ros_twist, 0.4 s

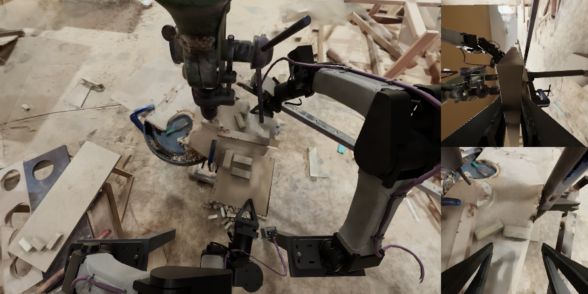R 482 -139 61, 18 65 -74, 97 -24 2, 74. L 135 -97 27, 97 -25 -4, -4 2 -100, 18. Camera 107 -3 612, 35 -1 -94, -1 -100 1

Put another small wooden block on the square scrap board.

right_twist: {linear: {x: 0.000, y: 0.001, z: -0.001}, angular: {x: 0.00, y: 0.00, z: 0.01}}
right_gripper: {position: 0.074}
left_twist: {linear: {x: 0.000, y: 0.000, z: 0.000}, angular: {x: 0.00, y: 0.00, z: 0.00}}
left_gripper: {position: 0.000}
